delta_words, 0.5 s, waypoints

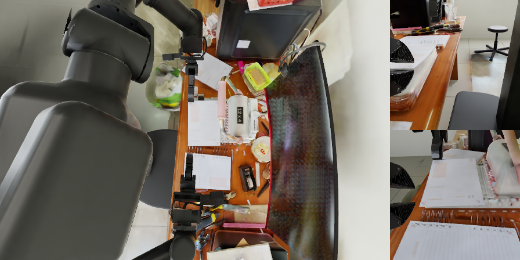R -21 817 39, 3 61 79, -2 79 -61, 20. L -18 854 308, -3 49 -87, 1 87 49, 11. Camera 925, 0 98 19, 100 0 0

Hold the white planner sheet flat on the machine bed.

R down 31 away 20 close 1 L left 11 up 36 away 52 tipaway 1 ccw 9 open 11
